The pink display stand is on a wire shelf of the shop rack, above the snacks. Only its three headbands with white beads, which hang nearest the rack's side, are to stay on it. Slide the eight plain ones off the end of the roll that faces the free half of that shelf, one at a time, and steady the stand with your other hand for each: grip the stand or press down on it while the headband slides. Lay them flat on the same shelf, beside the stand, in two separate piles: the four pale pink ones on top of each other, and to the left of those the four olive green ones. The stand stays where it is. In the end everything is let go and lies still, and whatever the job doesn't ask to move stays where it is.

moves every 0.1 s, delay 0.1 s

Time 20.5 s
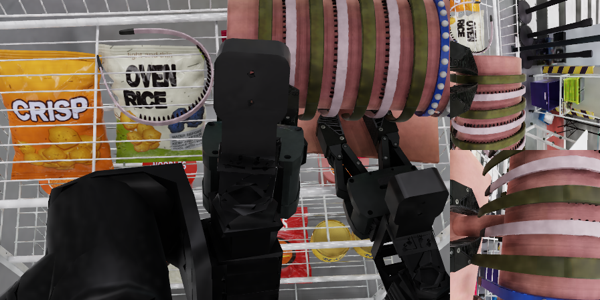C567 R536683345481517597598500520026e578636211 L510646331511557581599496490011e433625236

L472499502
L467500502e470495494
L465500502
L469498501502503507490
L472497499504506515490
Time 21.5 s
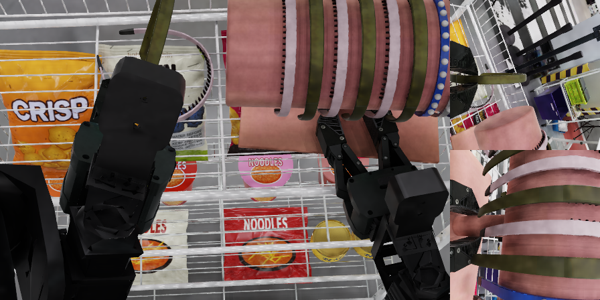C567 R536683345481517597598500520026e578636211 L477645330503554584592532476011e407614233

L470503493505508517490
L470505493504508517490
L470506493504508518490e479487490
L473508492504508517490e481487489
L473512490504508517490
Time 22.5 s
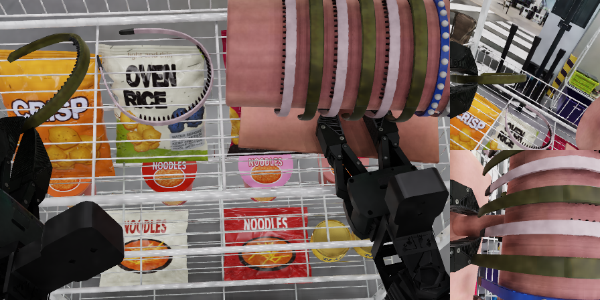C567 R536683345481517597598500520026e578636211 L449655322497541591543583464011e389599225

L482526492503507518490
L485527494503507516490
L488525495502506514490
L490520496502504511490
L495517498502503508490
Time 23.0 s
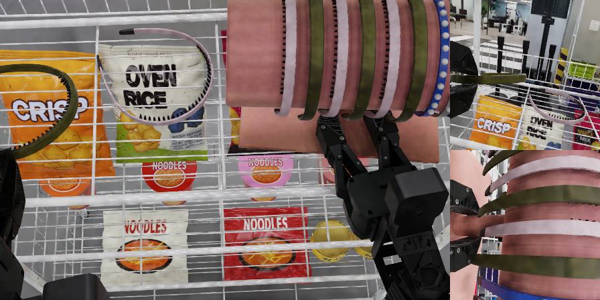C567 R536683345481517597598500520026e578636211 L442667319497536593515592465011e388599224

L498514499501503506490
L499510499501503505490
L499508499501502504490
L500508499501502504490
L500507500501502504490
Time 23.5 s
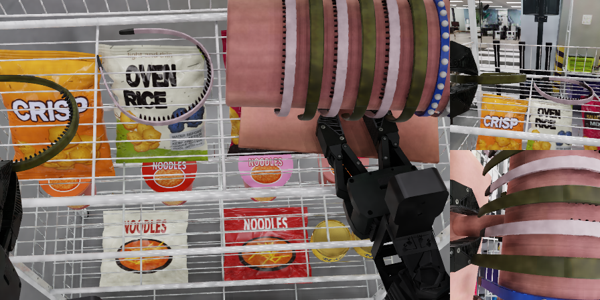C567 R536683345481517597598500520026e578636211 L441672319498534594506594466011e390600225

L499507500501501504490
L499506500501501503490e502506497
L500503499e500504496
L499503498
hold
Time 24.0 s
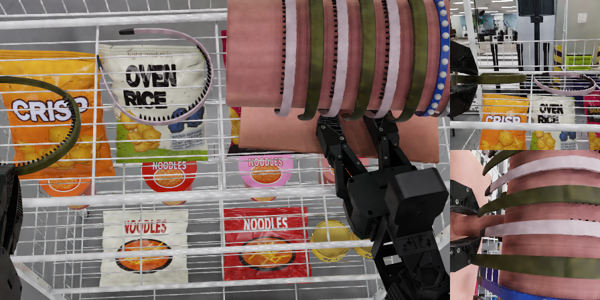C567 R536683345481517597598500520026e578636211 L441675319498533594501594467011e391602225

hold
L500508499
L500515500499500500490
L500514499
L500510499
L501504499500501500514
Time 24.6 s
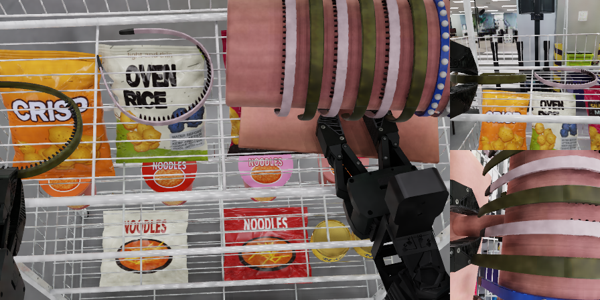C567 R536683345481517597598500520026e578636211 L441679319498533594501594467011e392603226

L501499500500501500510
L500503501493500500508
L500509501487500500500
L500509502486500500500
L499511501486500501500
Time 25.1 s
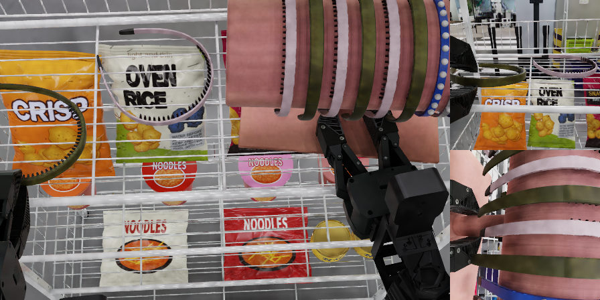C567 R536683345481517597598500520026e578636211 L441684319499548587501587452020e392601228

L500511501486500501500
L500511500486500500500
L501505500486500500500
L500503498485500500500
L500502492491500500500
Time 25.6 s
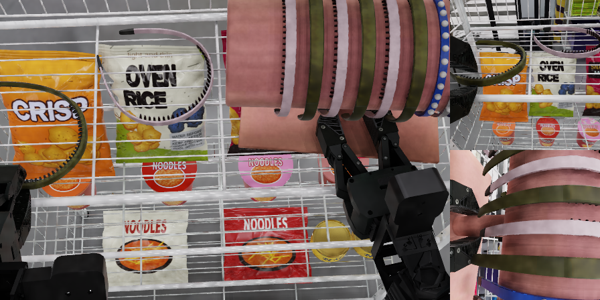C567 R536683345481517597598500520026e578636211 L441687320499568574502574432020e391595232

L500502488
L503490486499498493505
L507478486499495486505
L513470491500494484500
L519470493500494484500e489497483
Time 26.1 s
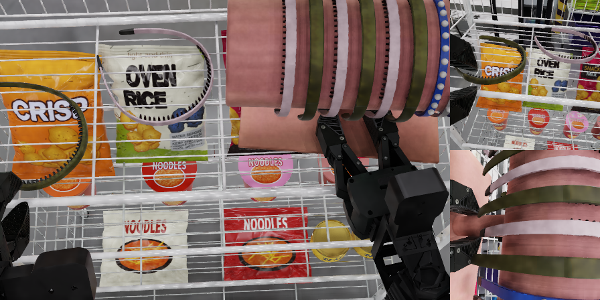C567 R536683345481517597598500520026e578636211 L443682314504571570514569429023e387592229

L522472495500494486500e494501488
L523474496499494487500
L524475498499494488500
L523475499500494489500
L527477499500494489500
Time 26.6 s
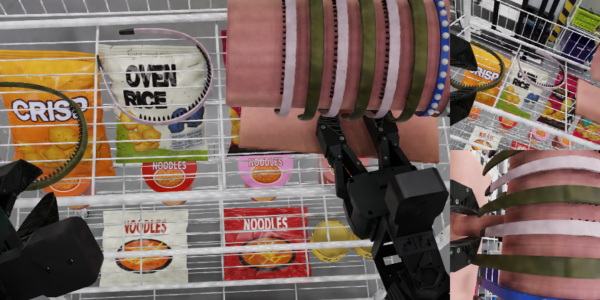C567 R536683345481517597598500520026e578636211 L455667313514569571541561432024e386592226

L527478500499494489500
L528479501499494489500
L527479501500493490500
L528480501499493490500
L528481502499493490500
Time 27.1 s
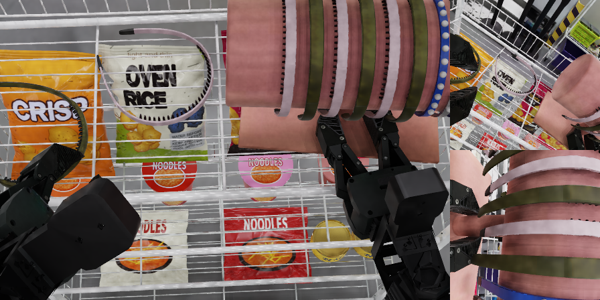C567 R536683345481517597598500520026e578636211 L468658313518567572559551437024e390597229

L526482504499493490500e521524506
L527484502499493490500e524525506
L527485503499491490500
L528486503499491491500
L528486504499491490500
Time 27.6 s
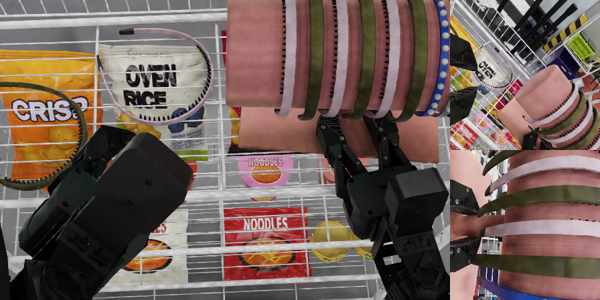C567 R536683345481517597598500520026e578636211 L483648315520564574575539447024e402608234

L529488504498491489500
L529489504498490489500
L530490504499489489500
L531492504499489489500
L530494504498489489500
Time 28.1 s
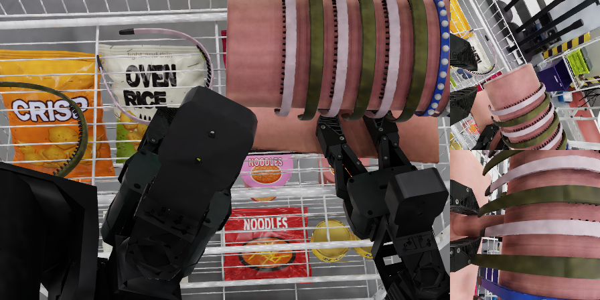C567 R536683345481517597598500520026e578636211 L498641318518561577590522462024e417618237

L518497502499493493500
L514499502499493494500
L515499503499491493500
L518500502499493493500
L511502501500495496500
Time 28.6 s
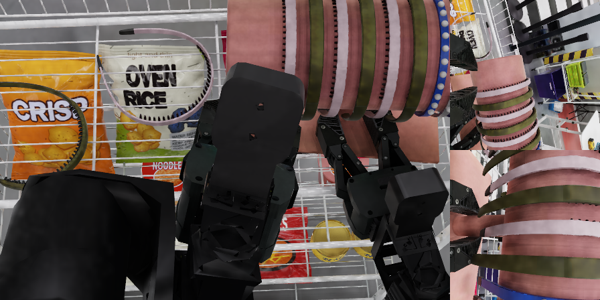C567 R536683345481517597598500520026e578636211 L508639321515559579597507476024e429623237

L508502501500495496500
L508502501499495496500
L508502501499496496500
L507502501500496496500
L507503500500496497500
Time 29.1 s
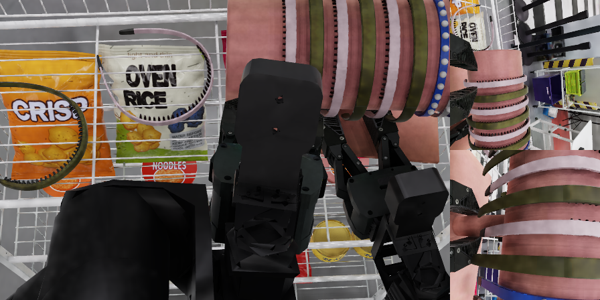C567 R536683345481517597598500520026e578636211 L513639322512558581599500485024e435626236

L508503499500496497500
L506502500500497497500
L503502499
Le498498503
Le498498503
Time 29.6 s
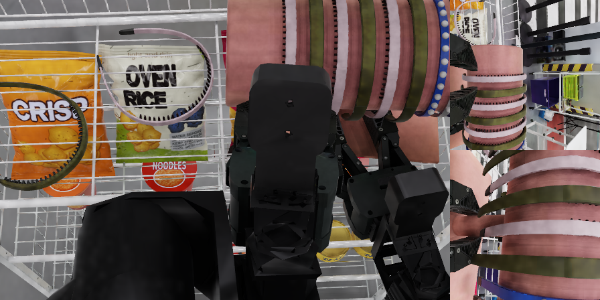C567 R536683345481517597598500520026e578636211 L515639322511557581599496490024e438627235

hold
hold
L499508513500498501500
L500515525
L502514521
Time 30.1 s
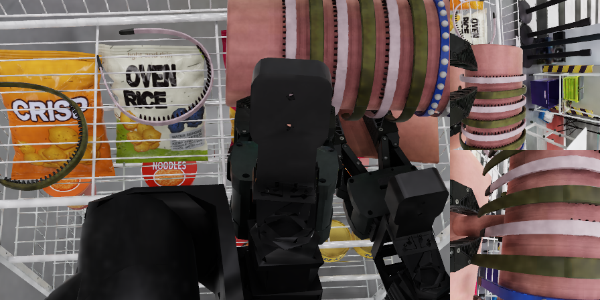C567 R536683345481517597598500520026e578636211 L515642326510557581599496491024e438627236

L501509513
L503505506
L502502503
L502500501500500500475e496495506
L502499501500500500475e496495506
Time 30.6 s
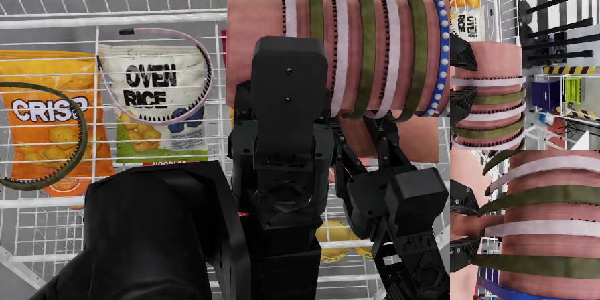C567 R536683345481517597598500520026e578636211 L515645331509558581600496491020e439626238

L499499501501500500484
L499500500501500500493
L499500500500500500494
L499500500500500500494
L491500501
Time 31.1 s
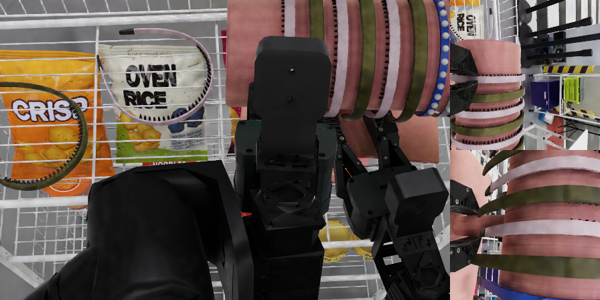C567 R536683345481517597598500520026e578636211 L516645331509557581600496491006e438625239

L484499501
L475499501
L470500501
L467499502
L466499502
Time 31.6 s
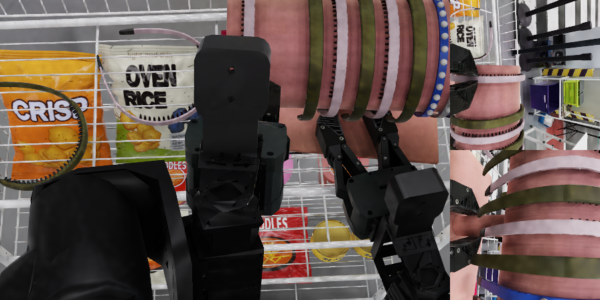C567 R536683345480517597598500520026e578636211 L504645331509557582600496491006e429624236

L470499501
L476498501500497492494
L479496501500495485494
L478498501499494483494
L480498502499493483494
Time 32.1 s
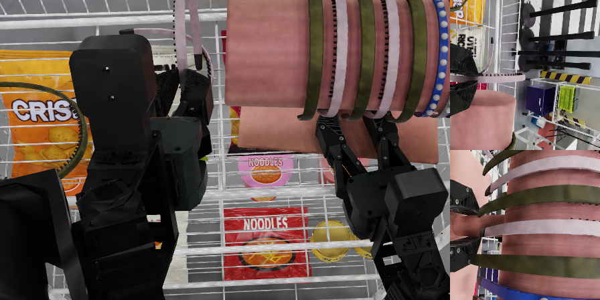C567 R536683345480517597598500520026e578636211 L490644332513555582598483496006e417624228

L481500503500493483494
L482501503500494482494
L483503503499494482494
L484504504499493483494e501510476
L486507505499493483494e506511477
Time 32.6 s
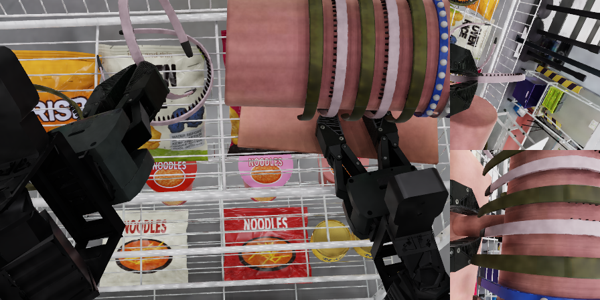C567 R536683345480517597598500520026e578636211 L480644334520549585588453507006e412627216

L488508505499493482494
L489510505499493483494
L490512505499493483494
L492514505499493482494
L493516505499493483494
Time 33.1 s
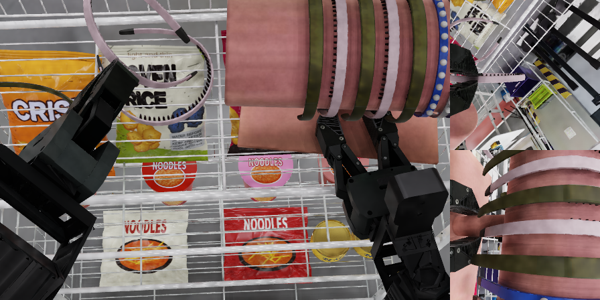C567 R536683345480517597598500520026e578636211 L473649338524541588564425517006e417632206

L495518504499493483494
L496519504500493482494
L498523503499493482494
L499526503498493483494
L500525502499493484494
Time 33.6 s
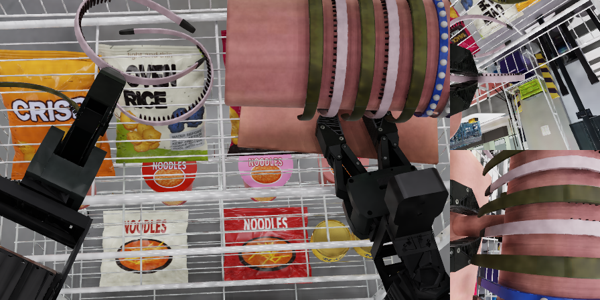C567 R536683345480517597598500520026e578636211 L472657340525533591538410522006e425636200

L500524501499494486494
L501520500499496490494
L501515500500497492494e502500501
L502512500500497493494e498499502
L503511499499498496494
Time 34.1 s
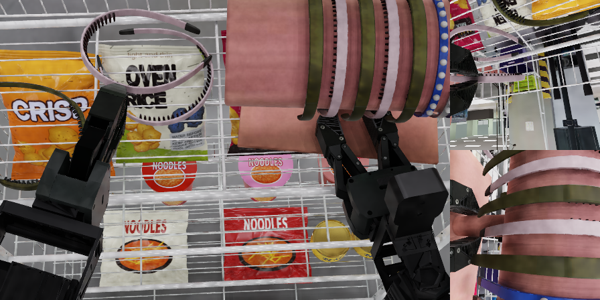C567 R536683345480517597598500520026e578636211 L472667340523527593516404524006e432638198

L502507500500499496494
L502506501500499495494
L502508500500498496494
L503507500500498496494e497499504
L502506500500499496494e493498505
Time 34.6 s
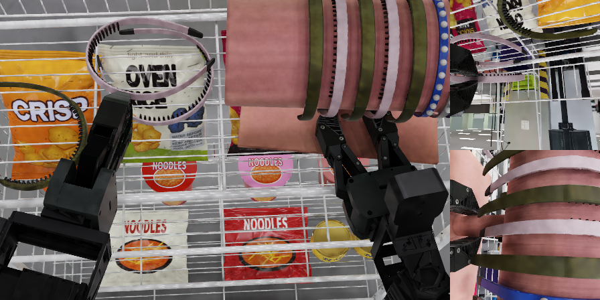C567 R536683345480517597598500520026e578636211 L473671340522526594508403524006e433638199

L501502500
hold
hold
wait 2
L502506501
L504512501
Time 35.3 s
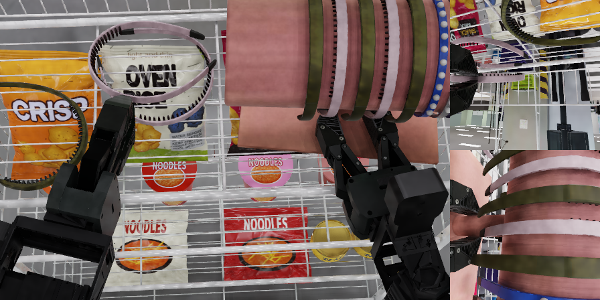C567 R536683345480517597598500520026e578636211 L473673340523525594506403524006e431637200

L504513500
L503509500
L502501501499501500515e493498506
L502496502499501500515e491497506
L501501502493500503512
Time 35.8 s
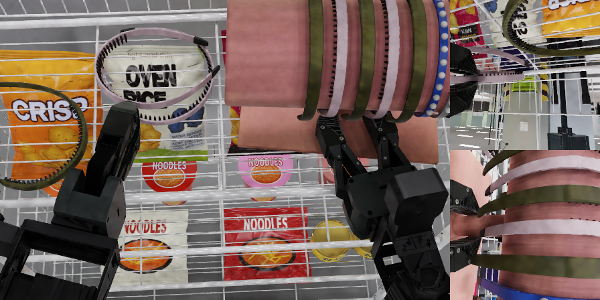C567 R536683345480517597598500520026e578636211 L474676341523526594506403525011e431637202

L502509501486500504505
L502508502484500504500
L501509503484500505500
L502508502484500505500
L502509501484500504500e498494523
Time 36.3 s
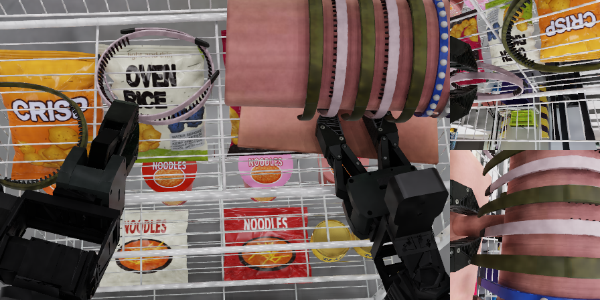C567 R536683345480517597598500520026e578636211 L473684340519555581514417554019e430636209

L503503501484500504500e498493526
L500500501484500505500
L500497498492500502500
L500498493
L499492488501507505505
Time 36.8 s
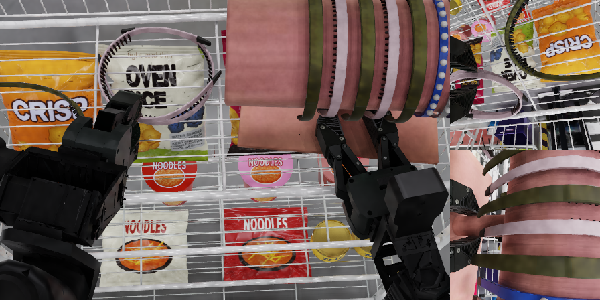C567 R536683345480517597598500520026e578636211 L474684339517571568517430569019e427633217

L500482488504514510505
L504475490506516511500
L509474489506515511500
L512472489506515511500
L514471488506515511500
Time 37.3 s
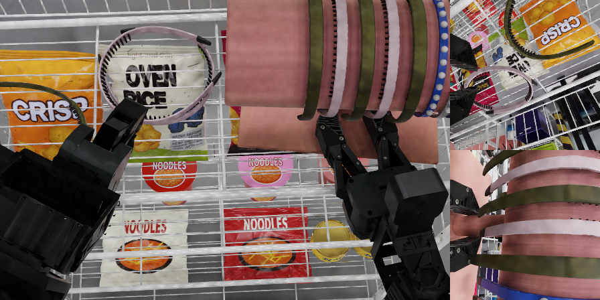C567 R536683345480517597598500520026e578636211 L475675334520570569544431557023e418630215

L516470488507515512500
L519470487507514512500
L521471488507513511500
L522472489507513510500
L523473489507512510500
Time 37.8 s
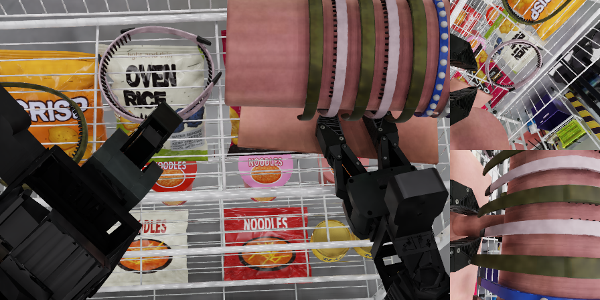C567 R536683345480517597598500520026e578636211 L484661328522567571570439536023e412626219

L524474490507511511500
L526475490507511511500
L527475491507510510500
L529476491507510510500
L530477491507510511500
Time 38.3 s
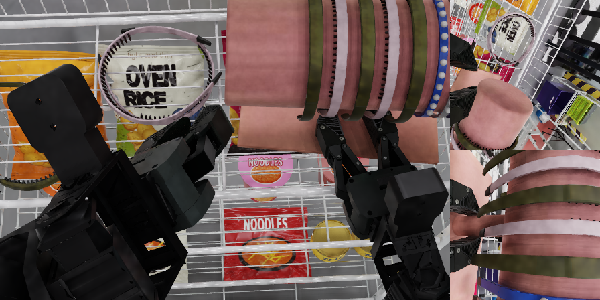C567 R536683345480517597598500520026e578636211 L496649323523564574587453514023e413623226

L531479493507510512500e520500518
L532481495507509512500e523500518
L519489497504505506500
L516493499504504507500
L518494500505505510500
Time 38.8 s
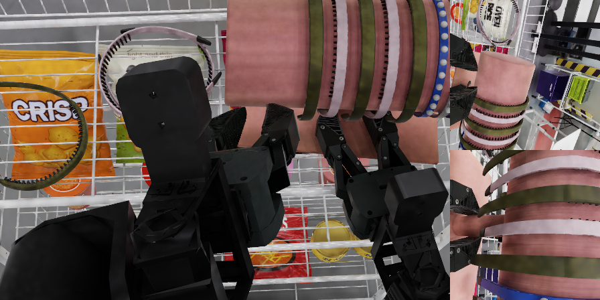C567 R536683345480517597598500520026e578636211 L509641321521561577595469498023e421622234

L522492499505506508500
L512495501503503505500
L510498501502502505500
L510500502503502506500
L511500502503502505500
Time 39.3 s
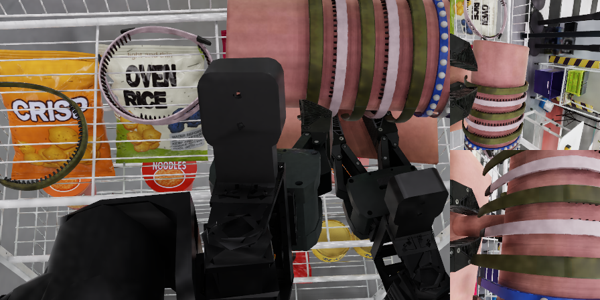C567 R536683345480517597598500520026e578636211 L516639321519559579598482490023e427620240

L509500502502502504500
L508499502502502504500
L507499502502502504500
L508500501502502504500
L506500501502501503500
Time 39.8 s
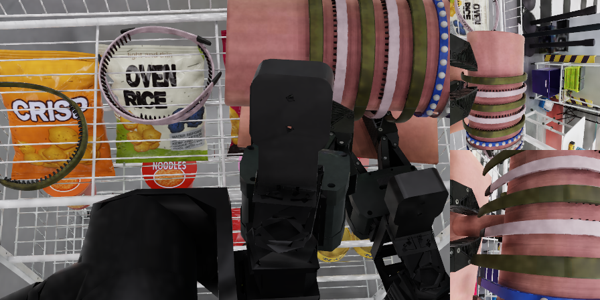C567 R536683345480517597598500520026e578636211 L520639323517557580598490486023e431619243

L503499501
L501499501
hold
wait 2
L503507510
L504515520500500501500
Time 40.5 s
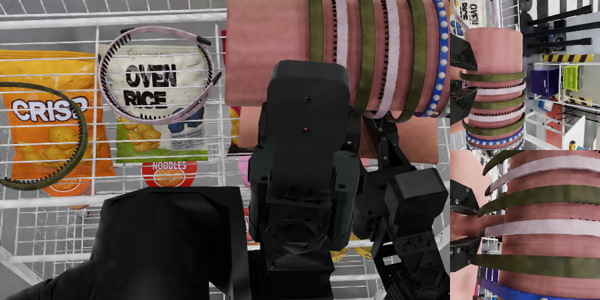C567 R536683345480517597598500520026e578636211 L522640324517556581598491485023e432619244

L502515518
L502509513
L502504507
L501502504
L502501501500500500476
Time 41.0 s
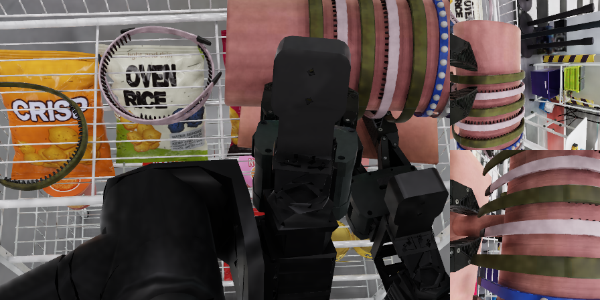C567 R536683345480517597598500520026e578636211 L522645330516557580599493485023e434618246

L502500500500500500476
L501499500500500500484
L500499501500499500489
L500500500500500500489
L501500500500500500489
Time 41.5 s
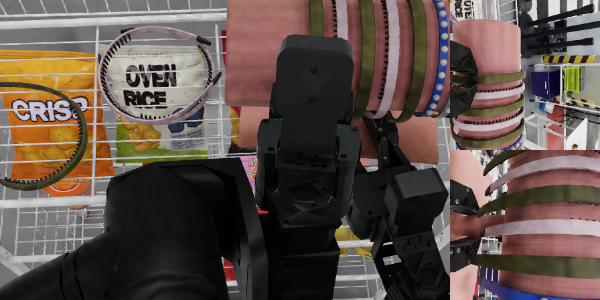C567 R536683345480517597598500520026e578636211 L523645330516557580599493486011e434618246

L492499500
L483498501
L474499502
L471500501
L469501501
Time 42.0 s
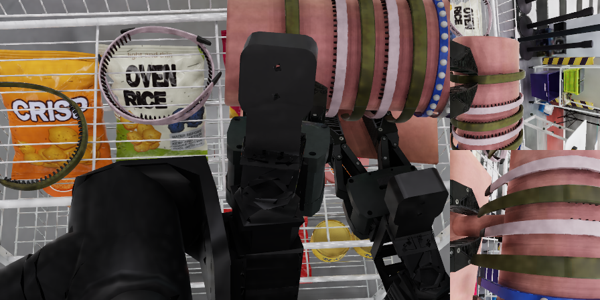C567 R536683345480517597598500520026e578636211 L515644331516557581599493486011e428617244

L469500501
L467500501
L465500501
L470500501
L472499500501496492490
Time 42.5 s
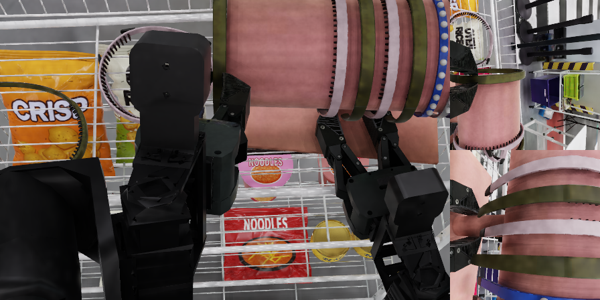C567 R536683345480517597598500520026e578636211 L496644331515557581599493486011e412615237

L471498499502492485490
L466502496501491483490
L467501496501491483490
L465502495501490484490e481507461
L466502494502491483490e484506461
